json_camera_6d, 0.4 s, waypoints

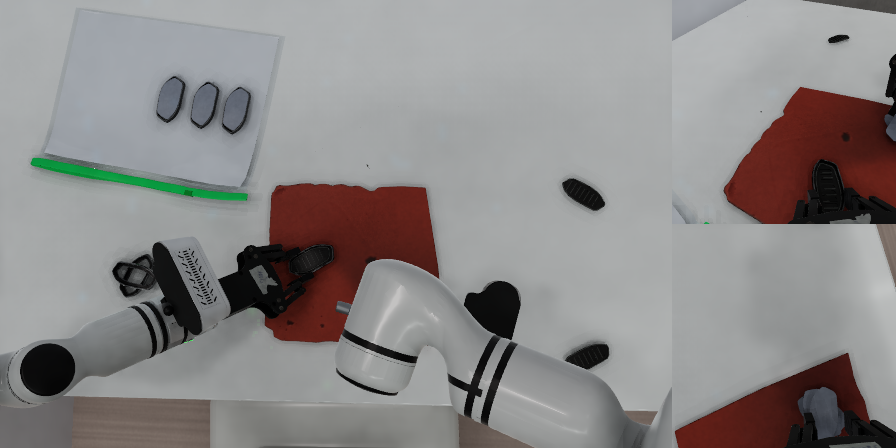R 81 106 792, 14 8 99, -26 97 -4, 31. L -51 55 835, 69 -27 67, 48 87 -15, 29. Camera 843, -14 -9 -99
{"right": {"position": [0.081, 0.106, 0.792], "rotation": [0.956, 0.249, -0.155, -0.258, 0.965, -0.043], "gripper": 0.031}, "left": {"position": [-0.051, 0.055, 0.835], "rotation": [0.538, -0.420, -0.731, 0.478, 0.866, -0.146], "gripper": 0.029}}

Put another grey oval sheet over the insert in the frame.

{"right": {"position": [0.094, 0.109, 0.810], "rotation": [0.955, 0.251, -0.157, -0.260, 0.965, -0.040], "gripper": 0.033}, "left": {"position": [-0.051, 0.055, 0.835], "rotation": [0.537, -0.419, -0.732, 0.478, 0.866, -0.145], "gripper": 0.019}}
